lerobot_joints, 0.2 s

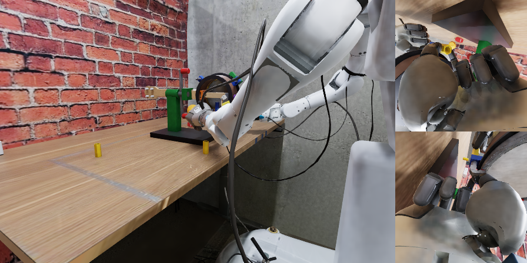R joints -66 -41 -29 -97 35 16 10, 459 -46 100, -1 100 -4, -88 1 47, 0, tips -54 -160 221, -56 -164 221, -30 -140 134, -6 -137 139, 10 -146 127. L joints 43 60 60 -101 13 -15 37, 450 46 87, 14 -79 -60, 98 1 21, 16, tips -56 157 216, -55 183 217, -28 153 120, -7 157 116, 12 161 110. Camera 28 820 242, 52 -83 -22, -85 -53 0
{"right_j1.pos": -65.6, "right_j2.pos": -40.5, "right_j3.pos": -28.8, "right_j4.pos": -96.5, "right_j5.pos": 34.7, "right_j6.pos": 16.5, "right_j7.pos": 10.3, "right_grip.pos": 0, "right_thumb_x.pos": -53.7, "right_thumb_y.pos": -159.6, "right_thumb_z.pos": 221.0, "right_index_x.pos": -55.5, "right_index_y.pos": -164.0, "right_index_z.pos": 221.2, "right_middle_x.pos": -29.6, "right_middle_y.pos": -139.7, "right_middle_z.pos": 134.4, "right_ring_x.pos": -6.0, "right_ring_y.pos": -137.0, "right_ring_z.pos": 139.4, "right_little_x.pos": 9.6, "right_little_y.pos": -146.5, "right_little_z.pos": 127.1, "left_j1.pos": 43.4, "left_j2.pos": 59.7, "left_j3.pos": 60.3, "left_j4.pos": -101.4, "left_j5.pos": 13.2, "left_j6.pos": -15.3, "left_j7.pos": 37.1, "left_grip.pos": 17, "left_thumb_x.pos": -55.9, "left_thumb_y.pos": 157.4, "left_thumb_z.pos": 215.6, "left_index_x.pos": -55.5, "left_index_y.pos": 183.3, "left_index_z.pos": 216.8, "left_middle_x.pos": -28.0, "left_middle_y.pos": 153.2, "left_middle_z.pos": 119.8, "left_ring_x.pos": -7.5, "left_ring_y.pos": 157.1, "left_ring_z.pos": 116.2, "left_little_x.pos": 11.9, "left_little_y.pos": 161.2, "left_little_z.pos": 110.0}

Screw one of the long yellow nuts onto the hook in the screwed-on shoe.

{"right_j1.pos": -65.6, "right_j2.pos": -40.5, "right_j3.pos": -28.8, "right_j4.pos": -96.5, "right_j5.pos": 34.7, "right_j6.pos": 16.5, "right_j7.pos": 10.3, "right_grip.pos": 0, "right_thumb_x.pos": -54.0, "right_thumb_y.pos": -159.3, "right_thumb_z.pos": 221.3, "right_index_x.pos": -55.4, "right_index_y.pos": -163.6, "right_index_z.pos": 221.0, "right_middle_x.pos": -29.6, "right_middle_y.pos": -139.8, "right_middle_z.pos": 134.2, "right_ring_x.pos": -6.0, "right_ring_y.pos": -137.0, "right_ring_z.pos": 139.4, "right_little_x.pos": 9.6, "right_little_y.pos": -146.5, "right_little_z.pos": 127.1, "left_j1.pos": 43.6, "left_j2.pos": 59.5, "left_j3.pos": 60.7, "left_j4.pos": -101.3, "left_j5.pos": 13.9, "left_j6.pos": -14.9, "left_j7.pos": 37.2, "left_grip.pos": 0, "left_thumb_x.pos": -56.0, "left_thumb_y.pos": 157.4, "left_thumb_z.pos": 215.7, "left_index_x.pos": -55.5, "left_index_y.pos": 183.4, "left_index_z.pos": 216.8, "left_middle_x.pos": -28.0, "left_middle_y.pos": 153.3, "left_middle_z.pos": 119.7, "left_ring_x.pos": -7.5, "left_ring_y.pos": 157.0, "left_ring_z.pos": 116.3, "left_little_x.pos": 11.9, "left_little_y.pos": 161.2, "left_little_z.pos": 110.0}
